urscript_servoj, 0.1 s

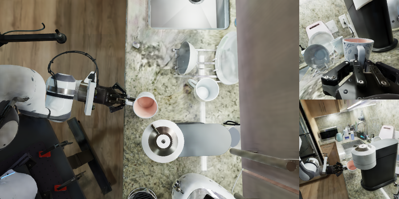R joints 43 49 -7 -121 -100 101 15, 565 106 79, 76 -64 -8, -61 -67 -43, 14. Camera 566 -32 1132, 6 10 -99, 88 -48 1
servoj([0.7532, 0.8633, -0.1247, -2.1090, -1.7495, 1.7607, 0.2636])
rq_move(215)

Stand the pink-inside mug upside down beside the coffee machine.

servoj([0.7822, 0.7451, -0.1144, -2.2605, -1.7011, 1.6902, 0.6093])
rq_move(254)
